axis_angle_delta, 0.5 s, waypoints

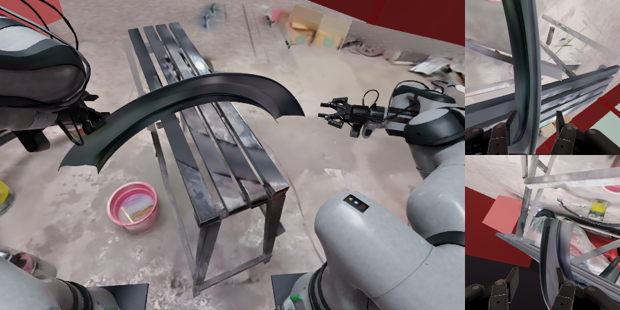R 693 -492 856, 42 89 -16, -87 35 -33, 49. L 448 266 1095, 74 -18 -64, 63 50 59, 50. Camera -63 -35 1514, 62 -7 -78, -7 -100 3

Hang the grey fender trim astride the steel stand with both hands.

right position: -1.3 -1.5 -0.3; rotation: 0.20 0.75 0.63 2.2; gripper: 4.9
left position: -1.7 0.0 0.8; rotation: -0.03 0.57 -0.82 0.5; gripper: 4.9
